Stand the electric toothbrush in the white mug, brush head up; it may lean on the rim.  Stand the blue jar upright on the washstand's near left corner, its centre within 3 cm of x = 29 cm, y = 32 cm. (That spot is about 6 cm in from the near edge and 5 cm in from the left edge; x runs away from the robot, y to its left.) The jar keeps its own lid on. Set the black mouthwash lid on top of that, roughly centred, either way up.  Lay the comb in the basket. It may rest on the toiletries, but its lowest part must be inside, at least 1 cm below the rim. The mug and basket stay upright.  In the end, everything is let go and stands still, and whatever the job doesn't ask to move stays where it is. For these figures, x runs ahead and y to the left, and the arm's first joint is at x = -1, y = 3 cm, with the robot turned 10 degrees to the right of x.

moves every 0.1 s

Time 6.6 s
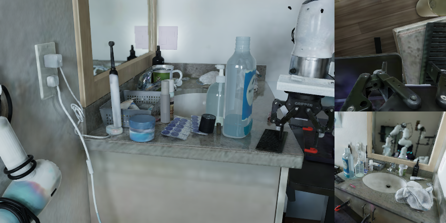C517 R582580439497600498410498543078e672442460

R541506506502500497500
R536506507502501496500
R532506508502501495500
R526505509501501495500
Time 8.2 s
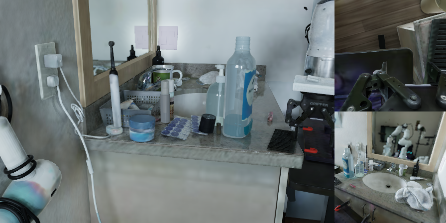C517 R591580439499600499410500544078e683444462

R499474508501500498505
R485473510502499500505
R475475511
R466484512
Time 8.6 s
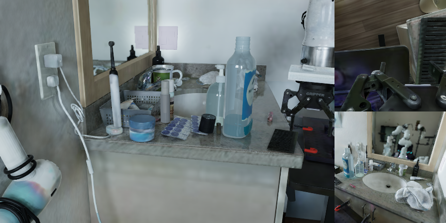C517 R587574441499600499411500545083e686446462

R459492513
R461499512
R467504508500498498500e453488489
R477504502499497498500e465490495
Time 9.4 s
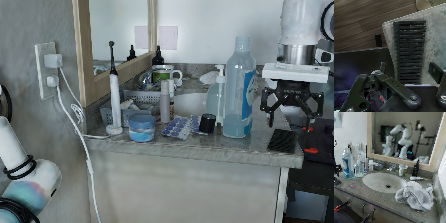C517 R576574445501600499411501546083e674443457

R494499500501497501500
R494499500
R496500500
R497500500
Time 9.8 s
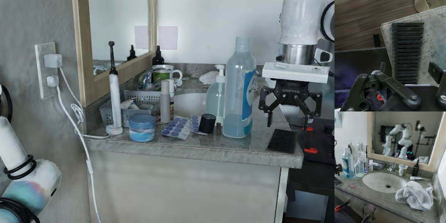C517 R575574445500600500410500544083e673443457

hold
hold
hold
hold
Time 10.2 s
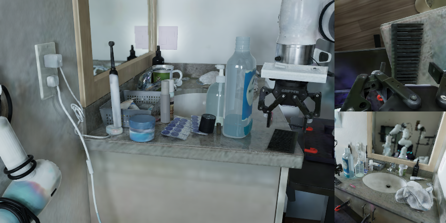C517 R575574445500600499410501544083e672443458

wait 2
R500504500
R499508500501499500500
R499513500
R500516500
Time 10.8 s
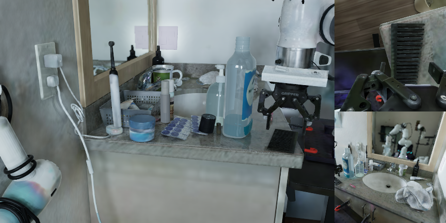C517 R575576445500600501410499543083e670443457

R500515499
R500512499
R500508499
R500504499
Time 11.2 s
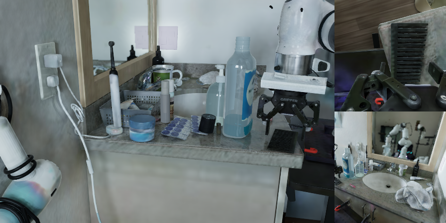C517 R575579445500600501410500543083e666442457

R500502499
hold
hold
hold
hold
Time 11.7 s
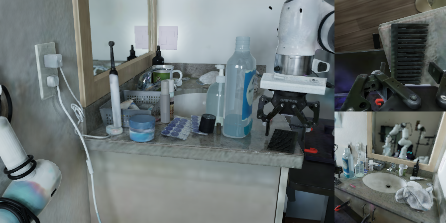C517 R575580445500600501410500543083e666441457

R500500500500500500467
R500500500500500500467
R500500500500500500470
R500500500500500500480
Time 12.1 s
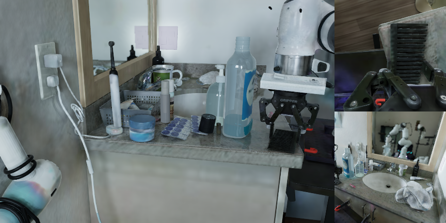C517 R575580445500600500410500543062e665441457

R500500500500500500488
R500500500500500500488
R500500500500500500488
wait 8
R504490500
R507480500
R511460501499500501490
R514444504
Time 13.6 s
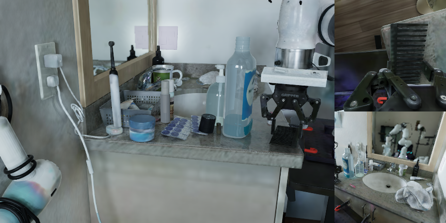C517 R575574444501600498410502544062e671442459

R518429516500497505490
R521420526499496508490
R523417540498495510490
R523418549496494511490
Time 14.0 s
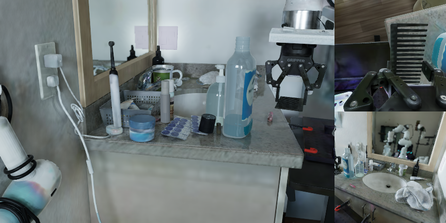C517 R577552450497600495408499540062e692449463

R518425559495493511490
R513432564493492510490
R503444568492492508490
R493453570491492506490
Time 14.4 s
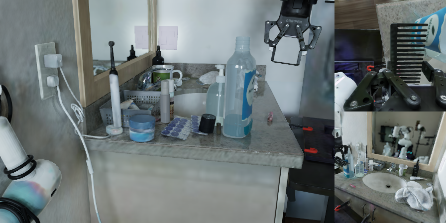C517 R577531470485598490406490533062e705457466

R477464567491492503490
R464471563491492500490
R446479550493493497490
R430486541494493496490
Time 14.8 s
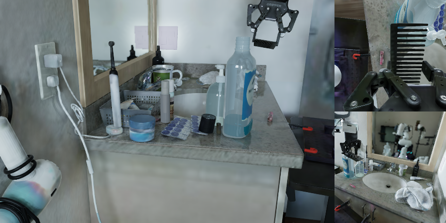C517 R567521489482597485405486528062e694449467

R415496528496494494490
R407503519497495493490
R402510509499496493490
R400513502500497493490
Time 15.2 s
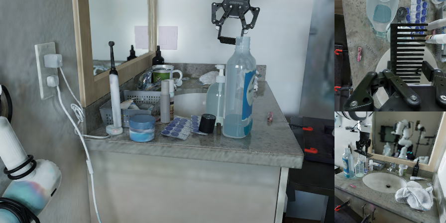C517 R542521497486598485403489523061e666435477

R401516496501499493490
R401517493501500493490
R402520491502501494490
R402523491502502494490
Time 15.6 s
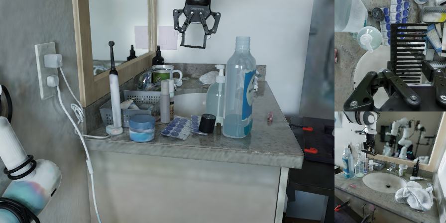C517 R515526496491599490402493520061e637434492

R404530490502503494490
R406536490502503494490
R416547489502503494490
R425555490502503493490
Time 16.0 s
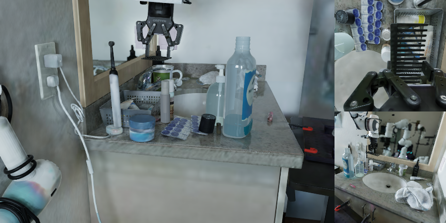C517 R491533495492600494402493520061e614442505

R444562492502503493490
R460566494502503494490
R478558495502502495490e461536495
R490547496502502496490e475524493
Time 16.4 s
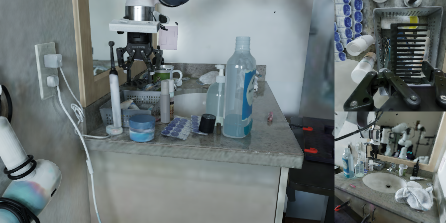C517 R476554494497600495402498521061e595458509

R496527496502502498490
R499512496
R501503496
R502501497
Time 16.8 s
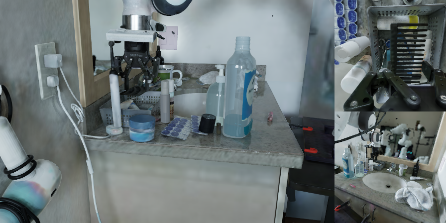C517 R474558494497600495402498521061e592461509

R504503496503501499490
R505504496503501499490
R505504496
R505502498
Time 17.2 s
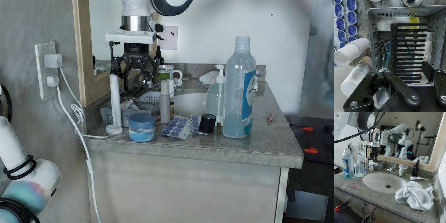C517 R474559492497600496402498521061e591461507

R504501500
R504500502
R504499503
R504499502
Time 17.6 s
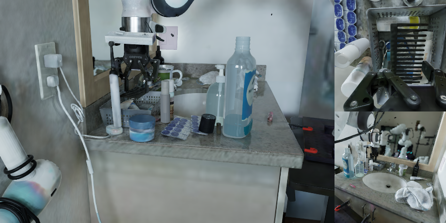C517 R475559493498600497402498522061e591461507

R504499501
R503499500
R502499500
hold
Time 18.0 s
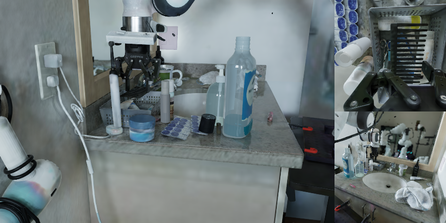C517 R475559493498600498402498522061e592460507

hold
hold
hold
hold
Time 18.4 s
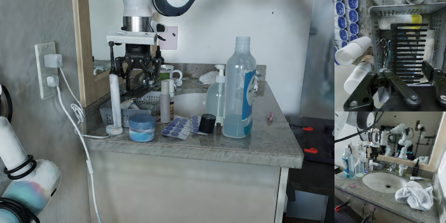C517 R476559493498600498402498522061e592460507

R499500498
R499500498
R499508497499502499490
R499516496499505498490
R499525495499506498490
R497533495499506498490
R495533496499504499490
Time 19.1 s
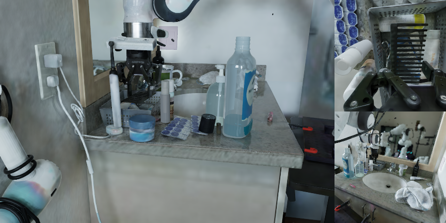C517 R477564492499600497404500527061e591461507

R494529497
R494519499
R494511500
R495505500
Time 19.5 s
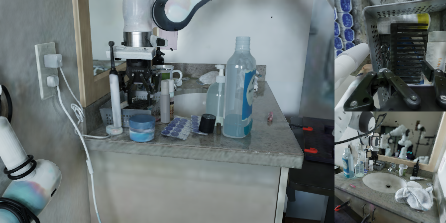C517 R477569492500600496404501528061e589464508

R495503500
R495503500
R495503500
R495503500
R495503500
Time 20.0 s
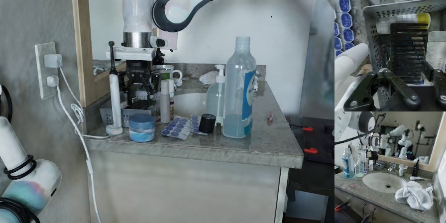C517 R477570492500600497404501528061e589464507

R495502500
R496501500
R497501500
hold
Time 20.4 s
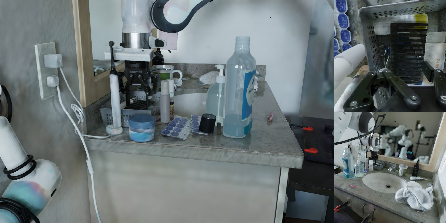C517 R475570492499600497404500528061e588465507

hold
hold
hold
R502499500
R502499500
R502499500
R502499500
R502499500
R502499500
R502499500
R502499500
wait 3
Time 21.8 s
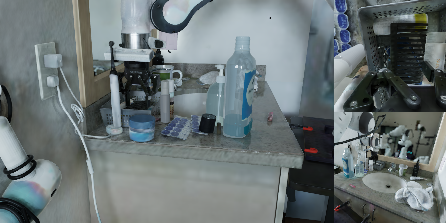C517 R475571492500600497404501528061e588465507

hold
R500499500500500500514
R500499500500500500507
R501499500500500500507
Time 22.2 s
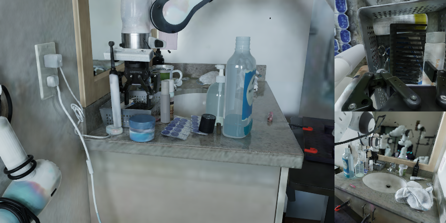C517 R475570492500600497404501528069e588465507

hold
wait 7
R502490500
R504479500
R505454499500499500500
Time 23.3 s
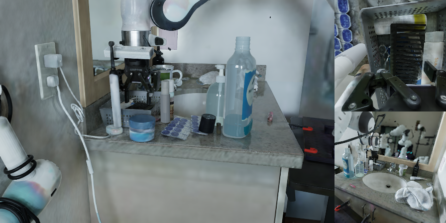C517 R476567492500600497404501528068e589463507

R505434498500498501500
R509428492502494503491
R512431487504490505491
R519447473510483506493
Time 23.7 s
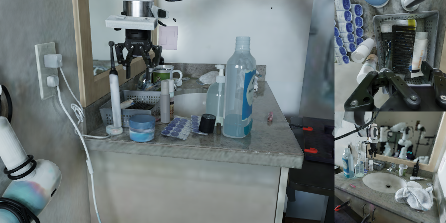C517 R477546489496600501403496522059e596455504

R526462463515478506500
R529477454522474507500
R527486449525472508500
R517493448528471508500
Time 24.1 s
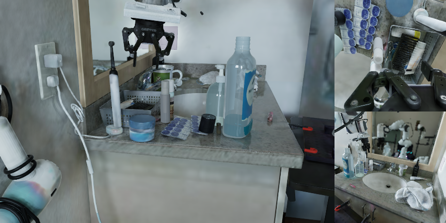C517 R484537475488597522401488494059e604448496

R508498450529471509500
R490504454530472508500
R477509458531473506500
R464513468529476503500
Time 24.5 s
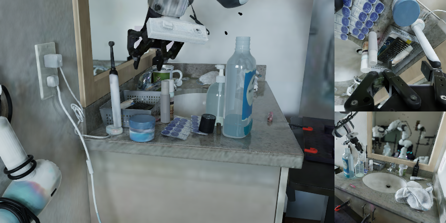C517 R484535461470583546409488461059e605448486

R452517474527480501500
R450517482521485500500
R452517487516489498500
R464514492509493498500
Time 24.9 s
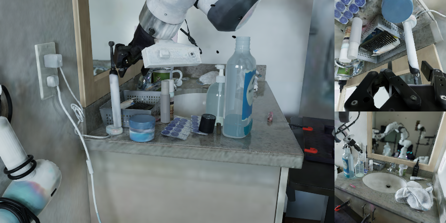C517 R474538456460570559416497446059e597455480

R475510494505496498500
R484507495502497498500
R489505496501498498500
R491505496501498498500
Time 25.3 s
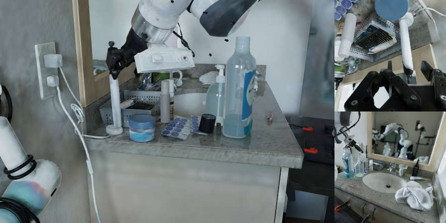C517 R471539455459569560416498445059e594459478

R493506496
R494507496
R496507497
R497504498
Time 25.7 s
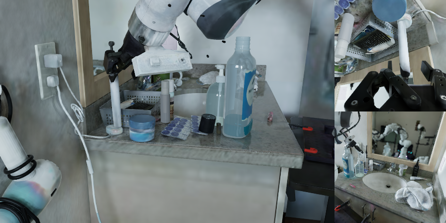C517 R469540454460569560417500444059e593461477

hold
hold
R501498501
R502499501
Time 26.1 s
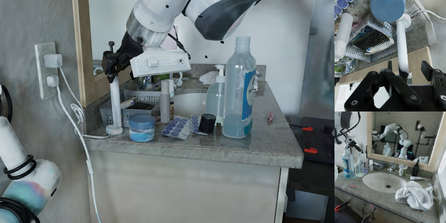C517 R468541454460569560417501444059e592461477

R502499500
R502500500
R502500500
R502500500
R502500500
R502500500
R502500501
R502500501
R502500501
R502500501
R502500501
R502500501
R497503508
R493507515
R486511523
R481514527
R480515522
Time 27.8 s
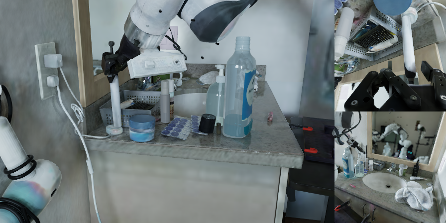C517 R467542460461569561416502446059e592462478

R480515516498497501500
R483511507498497501500
R486507500499497501500
R488505497499497501500
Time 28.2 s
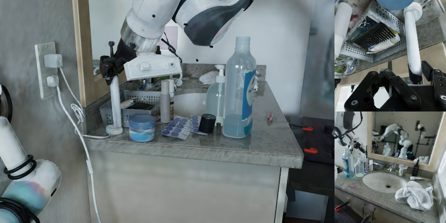C517 R465544465462570561416502446059e590463480

R489504495499497501500
R489504495499497501500
R489504495499497502500
R489503497500497501500
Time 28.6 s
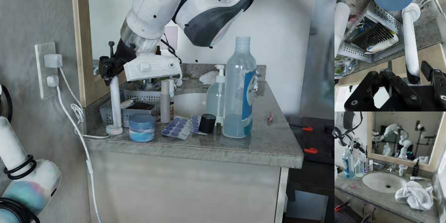C517 R464545465461570560417501444059e590463480

R491503498
R494502499
R496500500
hold
